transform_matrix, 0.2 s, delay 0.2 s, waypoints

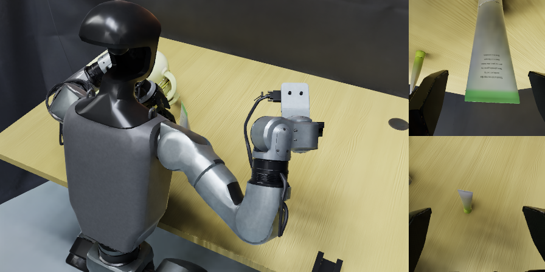R 177 -272 275, 73 34 -59, 41 -91 -1, 82. L 248 63 140, 41 -42 -81, 70 71 -2, 71. Camera -469 -449 818, 66 37 -65, 49 -87 0
right matrix: 0.539 0.415 0.733 0.177 0.239 -0.910 0.339 -0.272 0.808 -0.007 -0.589 0.275; gripper: 0.082
left matrix: -0.587 0.699 0.407 0.248 0.562 0.715 -0.416 0.063 -0.582 -0.015 -0.813 0.140; gripper: 0.071

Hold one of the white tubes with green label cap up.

left matrix: -0.583 0.703 0.407 0.257 0.565 0.711 -0.419 0.058 -0.584 -0.014 -0.812 0.124
